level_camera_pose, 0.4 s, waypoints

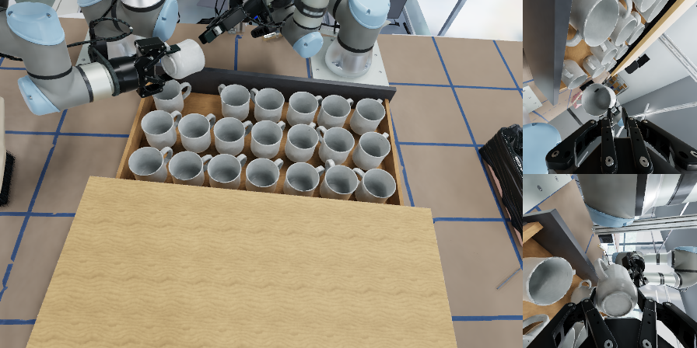R -165 591 640, 75 23 62, 19 -97 14, 73. L -92 553 686, -64 15 -75, 51 -66 -56, 26. Camera 795, 6 87 49, 100 -7 0
R459648410575523562519403514073 L477638421436515425551434444026

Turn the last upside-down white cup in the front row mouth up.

R458647410577502564517403483033 L476637421436514424551434444026
